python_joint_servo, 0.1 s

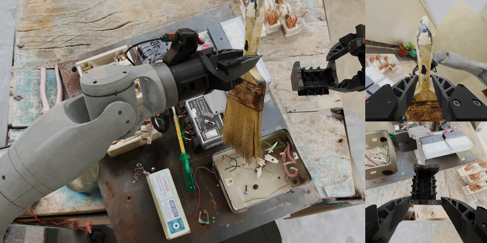R joints -154 16 117 -63 54 -21 65, 375 -475 90, 17 50 -85, 95 -31 1, 64. L joints 18 -67 -11 -96 -115 24 3, 396 -236 308, 8 -97 -24, -73 -23 65, 28. Camera 149 -19 946, 27 -10 -96, -35 -94 0
right.servo_j([-2.696, 0.272, 2.035, -1.098, 0.949, -0.362, 1.130])
right.gripper.move(0.064)
left.servo_j([0.307, -1.167, -0.184, -1.683, -2.000, 0.413, 0.047])
left.gripper.move(0.028)

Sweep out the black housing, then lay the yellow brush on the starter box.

right.servo_j([-2.776, 0.304, 2.039, -1.051, 0.985, -0.403, 1.100])
right.gripper.move(0.023)
left.servo_j([0.288, -1.136, -0.184, -1.739, -2.049, 0.439, 0.135])
left.gripper.move(0.000)
